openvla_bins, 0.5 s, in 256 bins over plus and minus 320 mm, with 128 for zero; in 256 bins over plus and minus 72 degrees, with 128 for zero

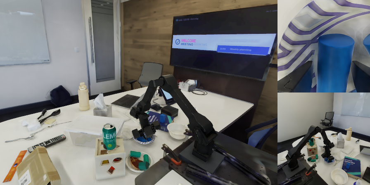R 65 302 998, 22 85 47, -93 33 -16, 35. Camera 636, 4 -94 -33

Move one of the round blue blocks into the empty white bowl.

128 129 128 128 128 128 100
